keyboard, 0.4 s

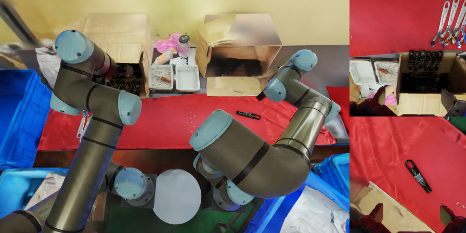R 449 777 553, 1 97 23, -78 15 -61, 88. L -230 570 502, 1 87 50, -100 0 3, 88. Camera 1002, 0 88 48, 100 0 0

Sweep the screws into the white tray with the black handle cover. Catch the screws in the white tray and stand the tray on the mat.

R> d14 f110 w2 k7 q20 l2
